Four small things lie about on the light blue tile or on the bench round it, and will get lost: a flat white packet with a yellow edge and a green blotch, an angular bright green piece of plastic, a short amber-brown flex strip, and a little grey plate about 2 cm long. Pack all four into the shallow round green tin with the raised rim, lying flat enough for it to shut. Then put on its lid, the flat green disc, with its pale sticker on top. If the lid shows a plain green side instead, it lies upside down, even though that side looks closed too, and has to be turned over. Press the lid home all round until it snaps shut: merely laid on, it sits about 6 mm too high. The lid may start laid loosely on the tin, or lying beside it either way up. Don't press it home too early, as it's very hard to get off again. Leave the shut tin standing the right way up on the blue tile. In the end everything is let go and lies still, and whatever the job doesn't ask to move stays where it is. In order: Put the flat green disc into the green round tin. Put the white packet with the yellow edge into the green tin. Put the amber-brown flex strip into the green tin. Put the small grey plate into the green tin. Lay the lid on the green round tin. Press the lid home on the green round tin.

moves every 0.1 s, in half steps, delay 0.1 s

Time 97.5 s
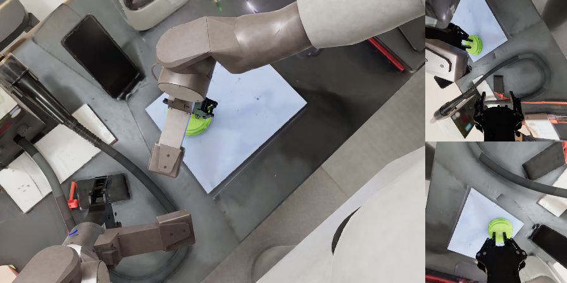C580 R490749311500600500405500532019e563644326 L457734268502591542516541410070e424621186

R555428519500500500540
R568436526500500500539
R567450524500500500519
R549468517500502500508
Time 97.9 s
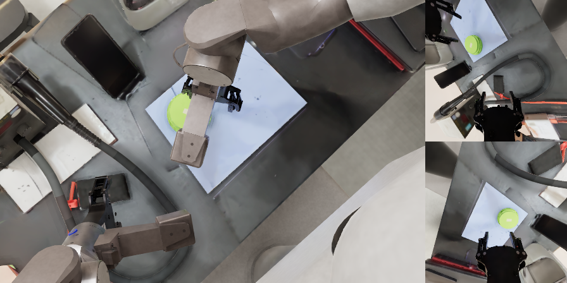C580 R502737314500600500405500532068e572639333 L457734268502591542516541410070e424621186

R532478512
R514488505e508480512
R504494504e496484510
R500498506
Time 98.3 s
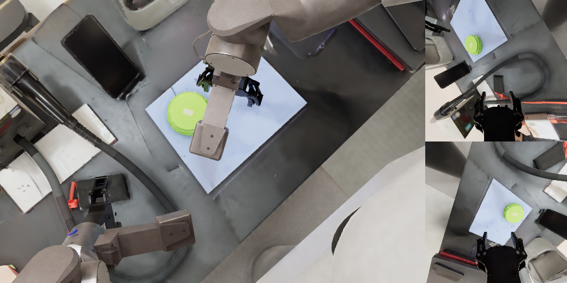C580 R506735315500600500405500533069e577636336 L457734268502591542516541410070e424621186

R499498504
hold
hold
hold
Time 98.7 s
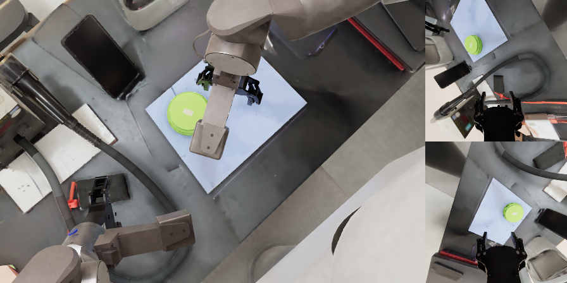C580 R506734315500600500405500532069e577635336 L457734268502591542516541410070e424621186

hold
hold
hold
hold
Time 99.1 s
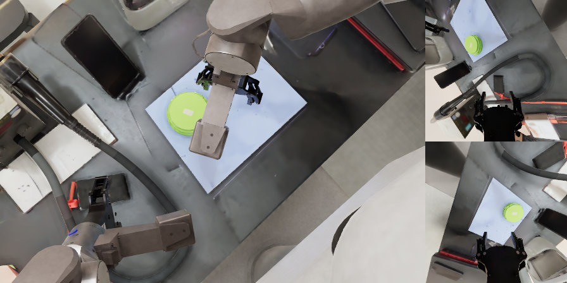C580 R506734315500600500405500533069e577635336 L457734268502591542516541410070e424621186

hold
hold
hold
hold
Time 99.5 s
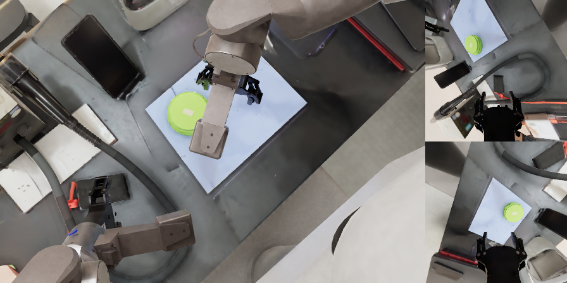C580 R506734315500600500405500533069e577635336 L457734268502591542516541410070e424621186

done
